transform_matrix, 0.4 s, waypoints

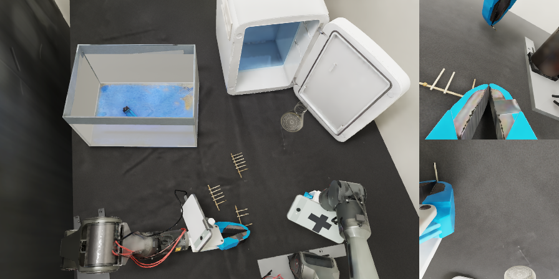R 181 -356 28, 6 -1 -100, 42 91 1, 1. L 82 -148 19, 23 -89 -40, -83 -39 40, 0. Camera 20 -30 968, 36 1 -93, 7 -100 1
right matrix: -0.906 0.418 0.061 0.181 0.418 0.908 -0.012 -0.356 -0.061 0.015 -0.998 0.028; gripper: 0.001
left matrix: 0.515 -0.827 0.225 0.082 -0.239 -0.391 -0.889 -0.148 0.823 0.404 -0.399 0.019; gripper: 0.000

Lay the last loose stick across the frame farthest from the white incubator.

right matrix: -0.599 0.800 0.034 0.147 0.800 0.596 0.069 -0.236 0.035 0.069 -0.997 0.036; gripper: 0.000
left matrix: 0.515 -0.827 0.226 0.082 -0.239 -0.391 -0.889 -0.148 0.823 0.404 -0.399 0.020
